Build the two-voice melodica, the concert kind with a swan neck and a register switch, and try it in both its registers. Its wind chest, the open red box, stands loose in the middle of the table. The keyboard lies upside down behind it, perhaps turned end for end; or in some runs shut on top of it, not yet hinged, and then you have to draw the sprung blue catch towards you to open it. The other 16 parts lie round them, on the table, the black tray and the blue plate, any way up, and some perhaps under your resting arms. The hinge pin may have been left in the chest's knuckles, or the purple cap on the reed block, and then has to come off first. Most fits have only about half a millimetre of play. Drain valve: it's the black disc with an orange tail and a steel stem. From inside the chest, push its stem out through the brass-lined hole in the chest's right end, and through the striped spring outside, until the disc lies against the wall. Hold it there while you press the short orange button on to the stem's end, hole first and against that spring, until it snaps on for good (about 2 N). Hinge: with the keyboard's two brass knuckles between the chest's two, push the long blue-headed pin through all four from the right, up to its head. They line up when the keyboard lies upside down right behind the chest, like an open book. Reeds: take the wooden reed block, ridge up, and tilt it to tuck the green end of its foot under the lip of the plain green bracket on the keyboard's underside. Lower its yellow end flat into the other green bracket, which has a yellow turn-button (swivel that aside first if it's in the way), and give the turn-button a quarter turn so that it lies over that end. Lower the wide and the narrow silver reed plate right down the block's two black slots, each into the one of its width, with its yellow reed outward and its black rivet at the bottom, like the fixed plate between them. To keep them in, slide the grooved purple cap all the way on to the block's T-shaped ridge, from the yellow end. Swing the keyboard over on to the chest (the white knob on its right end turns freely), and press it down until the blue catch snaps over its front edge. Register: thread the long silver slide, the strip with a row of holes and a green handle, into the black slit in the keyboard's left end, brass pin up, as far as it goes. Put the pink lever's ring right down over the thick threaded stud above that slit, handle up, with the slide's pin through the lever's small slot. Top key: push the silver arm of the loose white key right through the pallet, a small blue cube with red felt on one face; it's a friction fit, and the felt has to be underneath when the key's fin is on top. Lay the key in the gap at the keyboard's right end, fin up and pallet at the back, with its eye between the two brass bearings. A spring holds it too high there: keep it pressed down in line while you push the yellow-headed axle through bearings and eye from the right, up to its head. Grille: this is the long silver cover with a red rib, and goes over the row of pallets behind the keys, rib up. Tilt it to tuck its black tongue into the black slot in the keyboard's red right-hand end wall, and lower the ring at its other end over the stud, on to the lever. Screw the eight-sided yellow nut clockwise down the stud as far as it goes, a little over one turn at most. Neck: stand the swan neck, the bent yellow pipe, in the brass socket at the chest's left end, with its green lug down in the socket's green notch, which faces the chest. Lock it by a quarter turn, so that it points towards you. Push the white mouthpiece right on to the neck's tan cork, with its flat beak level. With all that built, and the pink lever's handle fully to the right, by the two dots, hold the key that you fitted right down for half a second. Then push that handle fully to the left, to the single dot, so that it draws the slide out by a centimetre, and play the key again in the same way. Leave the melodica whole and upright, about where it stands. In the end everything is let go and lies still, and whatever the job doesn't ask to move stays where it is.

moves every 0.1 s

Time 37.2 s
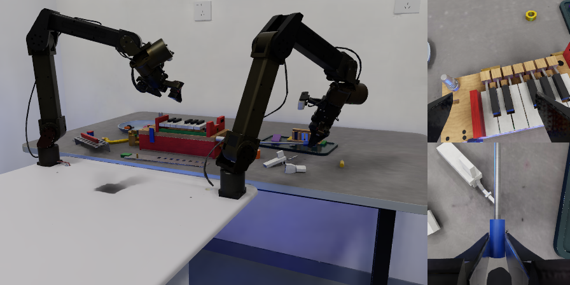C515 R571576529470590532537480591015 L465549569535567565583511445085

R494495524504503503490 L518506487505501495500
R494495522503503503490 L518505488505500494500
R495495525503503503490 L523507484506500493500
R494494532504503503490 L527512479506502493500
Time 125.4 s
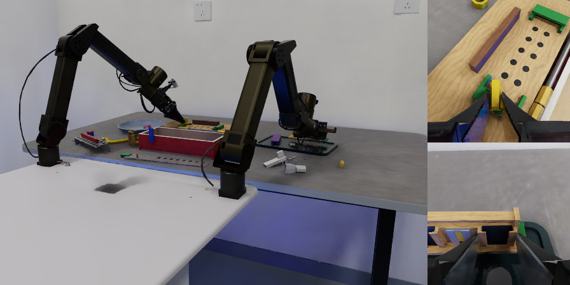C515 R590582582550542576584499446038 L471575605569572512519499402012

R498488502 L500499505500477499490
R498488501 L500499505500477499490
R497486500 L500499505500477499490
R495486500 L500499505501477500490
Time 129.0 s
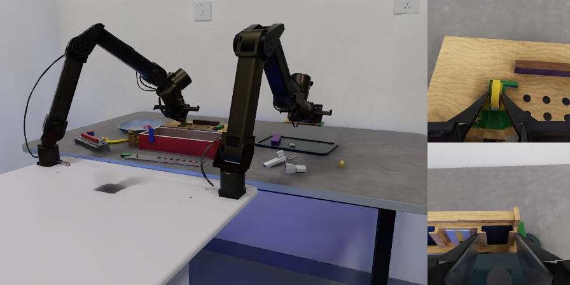C515 R584566578550542576584499446038 L471575607522572565595500468012

L499499502
L499499502
L500499502501506499514
L500499502501512499514
L501499502501510500510
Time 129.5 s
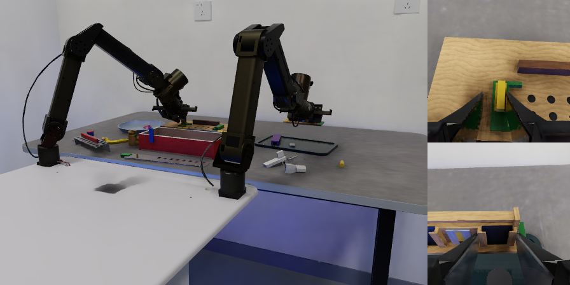C515 R584566578549541577584499446038 L470576608527572565593498464023

L504497499501507501500
L503498498501504501500
L502498498500504501500
L502498498500503501500
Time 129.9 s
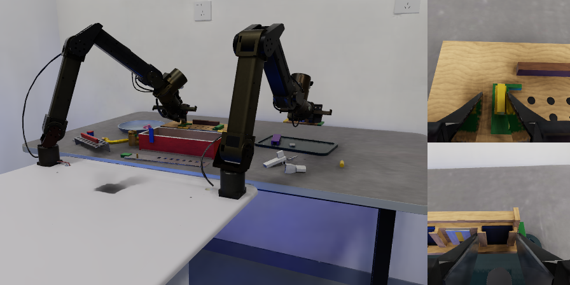C515 R584566578549541577584499446038 L470576608528571564593498462024

L502498498500503501500
L502499498500503501500
L502498498500503501500
L502498498500503501500
L502498498500503501500
L502498498500503501500
L502498498500503501500
L501499498
hold
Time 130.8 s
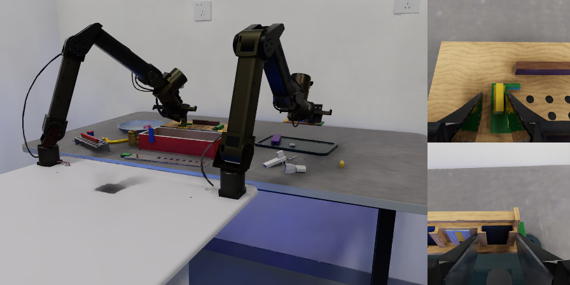C515 R584566578549541577584499446038 L470575608528571564592499461024

hold
hold
hold
R488500502500499501490 L498491494
R476499504500499502490 L495482489
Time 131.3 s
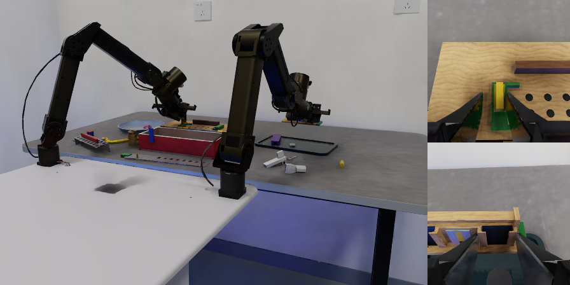C515 R581565579548541578585500447038 L470573607529572564591499459024

R467499505500499503490 L494480487499503501500
R466499503500500504490 L493483489498504503500
R472501501499501504490 L494488491498505503500
R472501502499501503490 L496493495497508504500
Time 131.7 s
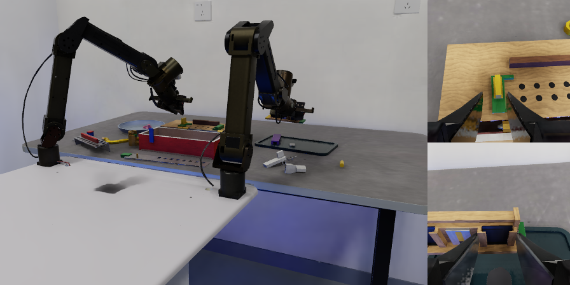C515 R567564581544542579586504450038 L468567602531573560589500454024

R469501502499501503490 L497497498496512505500
R471500502499500503490 L498499499496512506500
R471500502499501503490 L498498500496513505500
R469500501499501503490 L499499500496514504500
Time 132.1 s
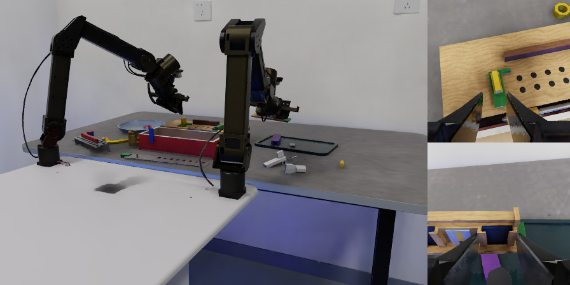C515 R554563583541544580587508451038 L467566602535578551581502441024

R470501502499501503490 L499500500496513504500
R471500502500501503490 L500499500497513503509
R470500501500501503490 L500499500497515502509
R472500501499501503490 L499500500497514502505
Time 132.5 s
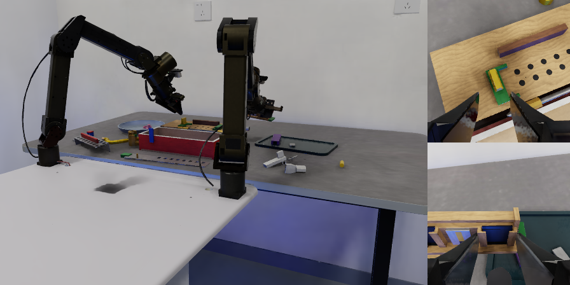C515 R541562585537545581588512454038 L466566602540582541570502428032

R472500502499501503490 L499499500497514501500
R470500502499502503490 L500499499497515501500
R472499502 L500499499497514501500
R472499502499501502490 L500499499498515500500
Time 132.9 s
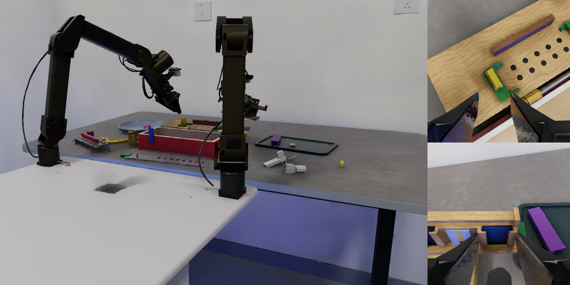C515 R528561586534546582588515455038 L466566603546583531556500417032

R471499502499501502490 L500501499498516499500
R472499502499501503490 L500500500498514499500
R472500502500501503490 L501500499498514498500
R471501502 L500500499498515497500
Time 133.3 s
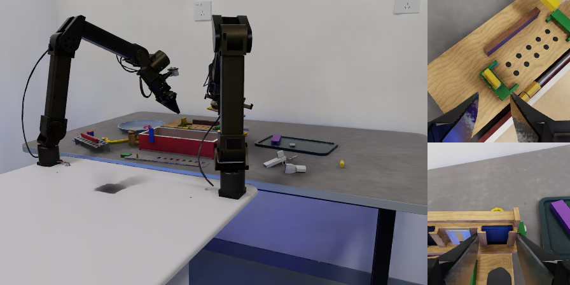C515 R515559588531547583588519457038 L465566603552583521541497409032

R473501502499501502490 L500500499498514497500
R473500502 L501500499499515496500
R471500503499502502490 L501500498499516495500
R474502502 L500499499499514496500
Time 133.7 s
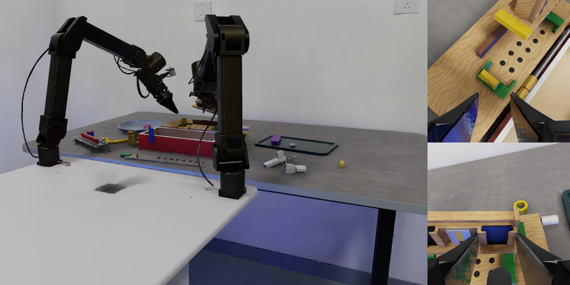C515 R502558590527547584588523459038 L464566603558581510525495403032

R479503501498502501490 L500499499500515494500
R483503501498502501490 L501499498500515493500
R485503500 L501500498500513494500
R492509499 L501500498501514493500
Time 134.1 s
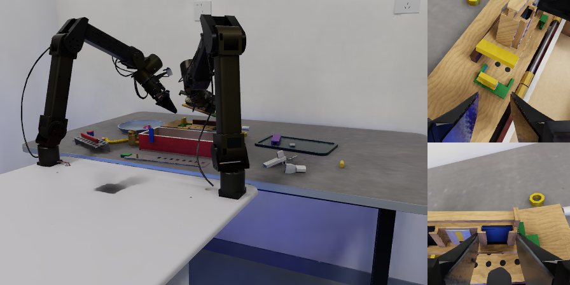C515 R493558591525549584588525459038 L464565604564576501508494401032

R498513499 L501499498501514492500
R500513500500502499490 L500498499501512492500
R502507500 L501499498500508495500
R503506500 L502500497500507495500
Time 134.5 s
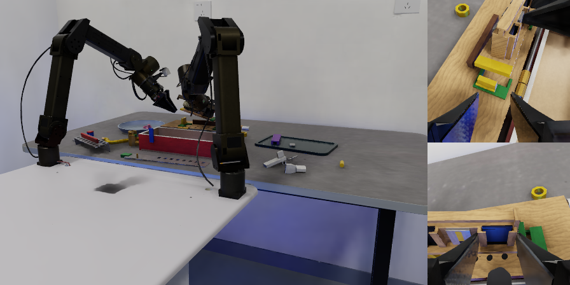C515 R492562591525549584588525459038 L464565604570571495496496400032

R503507500 L501500498500507495500
R504510499 L501500498500507494500
R504510499 L500500498500507494500
R504509499 L501500498500508494500
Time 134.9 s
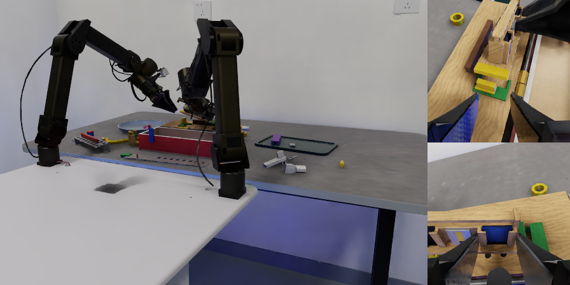C515 R492565591525549584588525459038 L464565604573567490488498401032

R504506500 L501500498500505496500
R504503500 L501500498499503498500
R504502500 L501499497
R504502499 L501499497
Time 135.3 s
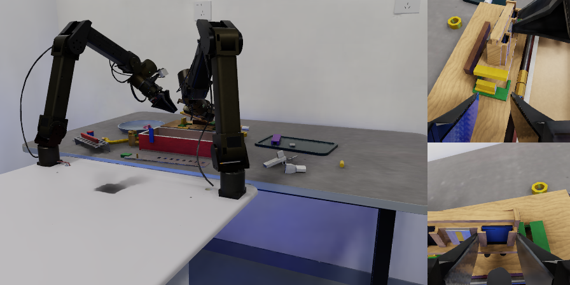C515 R492565591525549584588526459038 L464565604574566489485500401032

R504502499 L501499497
R504502499 L501499498
R504502499 L501499498
R504502499 L501500497
R504502499 L501500497
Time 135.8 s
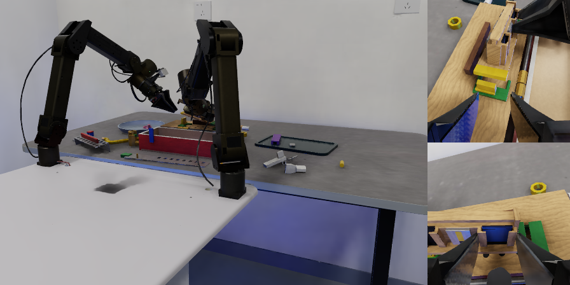C515 R492565591526548584587525458038 L464565604574566489485500401032

R502501500 L501500497
R502501500 L501500497
L501500497
L501500497
R501502499 L501500497
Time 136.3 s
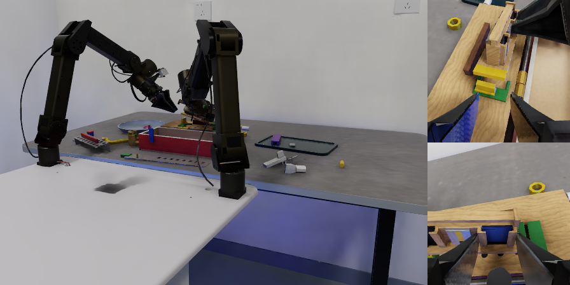C515 R493566591526549583587525458038 L464564604575566488485499401032

R501503499499501499490 L500501498
R501504498
R500504498500502500490
R500504498
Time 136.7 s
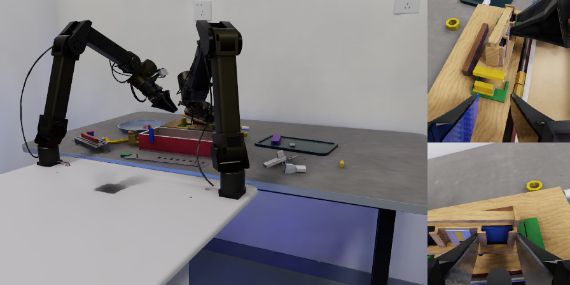C515 R493567590528549583587524456038 L464564604575565487485498401032

hold
hold
hold
R499502500
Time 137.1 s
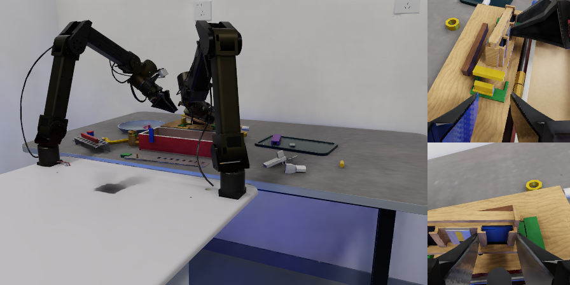C515 R493567590528549583586524456038 L464565604575565487484498401032

R498505501
R499506500499499498490
R501505499499499497490
R502504499497500495490
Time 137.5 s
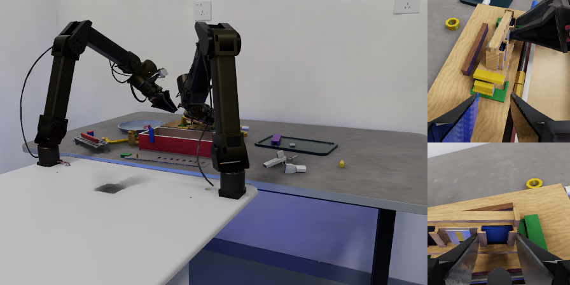C515 R493569591529548583587523456038 L464565604575565487484498401032

R503504499496500493490
R503503498496500492490
R504503497496500491490
R503503498496500492490
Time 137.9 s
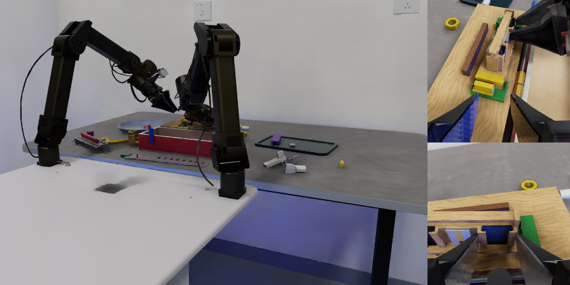C515 R494570590533549581588514455038 L464565604575565487484498401032

R502503498496500493490
R501502499497499495490
R501502499498499497490
hold
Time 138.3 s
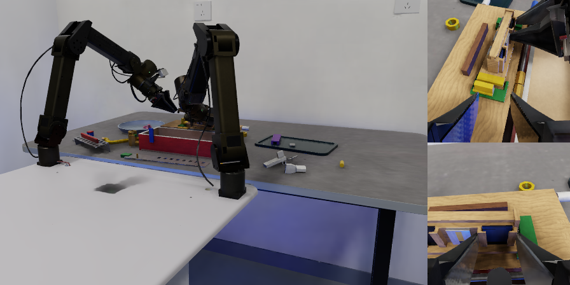C515 R494570590535549580589509455038 L464565604575565487484498401032

hold
hold
hold
R501502499498500498490
R501502499497501496490
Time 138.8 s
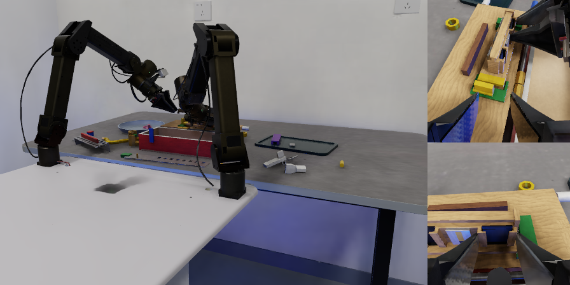C515 R494571590536550579589507456038 L464565604575565487484498401032

R501502499497501495490
R500503499497500495490
R500503499498500495490
R500503499497500495490
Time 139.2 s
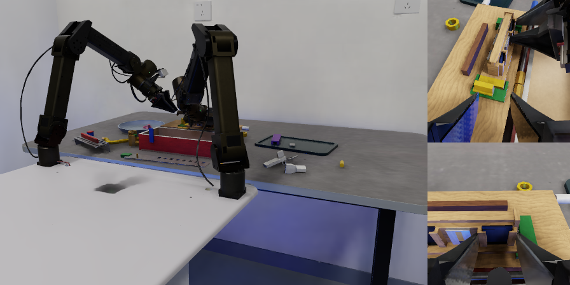C515 R494571590539549578589501455038 L464565604575565487484498401032

R500502499498501497490
R501502499
R501502499
R501502499
R501502498
R501502498
R501502499
R501502499
R501502498
R501502499
R501502499
R501502499
R501502498
R501502499499500499514
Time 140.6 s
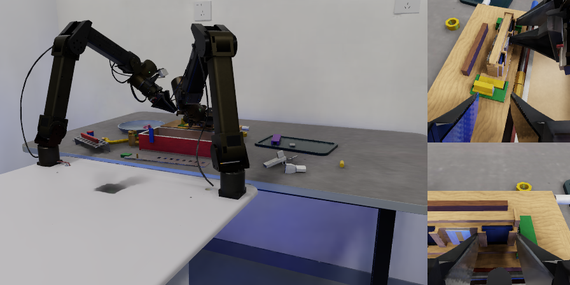C515 R494571590539549578589500455038 L464565604575565487484498401032

R500501500499500499506
hold
hold
hold
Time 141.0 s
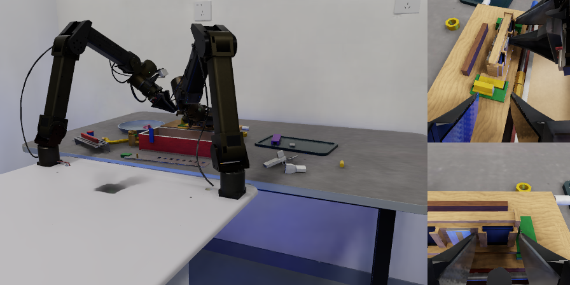C515 R494571590540549577589499455044 L464565604575565487484498401032

hold
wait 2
R496494491 L501499500499498501483
R492487483 L501499500498496503483
R490482479498498498500 L501499500498494505491
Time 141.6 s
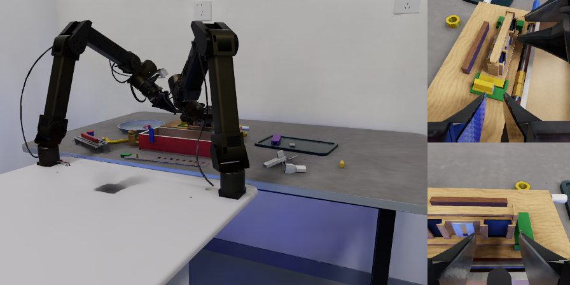C515 R491568586540550577590497456044 L463565604574566488487496401017

R492482478496497496500 L500499501498493506500
R498488481492494491500 L501497501498493505500
R501492485489491488500 L501497502498493505500
R503496488487489486500 L501497502498493505500
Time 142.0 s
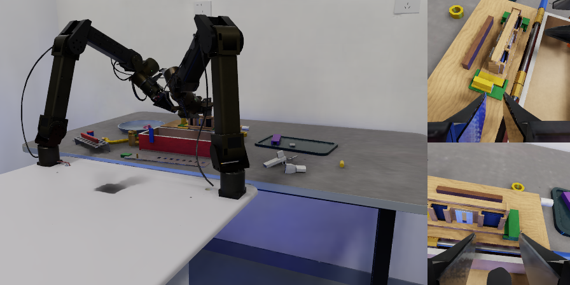C515 R491563580539553575592482464044 L464565603570571490495492400017

R501497489487488487500 L500497502498493505500
R501498489487487487500 L500498502499493505500
R501497490487487488500 L501497502499493505500
R502498490487487488500 L501497501499493505500
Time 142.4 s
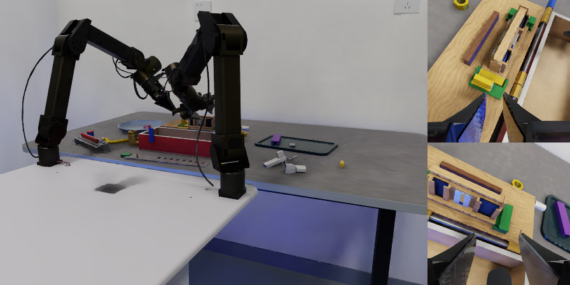C515 R491562576538558572591462483044 L464565603566575493503488401017

R502498490488487488500 L501497502499492505500
R501499490488486488500 L500497502499492504500
R501499490487486488500 L501496502499492504500
R501500490487486489500 L501496502499492504500
